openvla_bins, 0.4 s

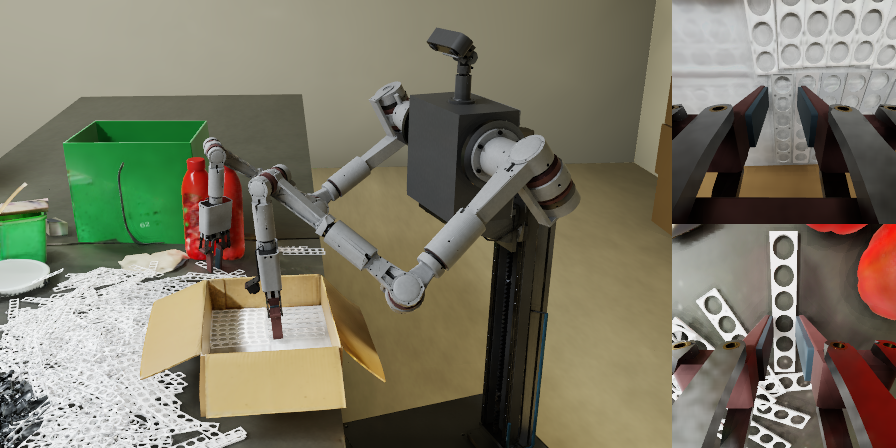R -332 112 2090, -9 90 42, 72 -24 66, 20. L -124 221 1621, 8 92 38, -12 -37 92, 27. Camera 839, 0 -94 -34

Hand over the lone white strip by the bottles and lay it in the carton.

127 128 128 128 128 127 54 128 128 128 128 128 129 93
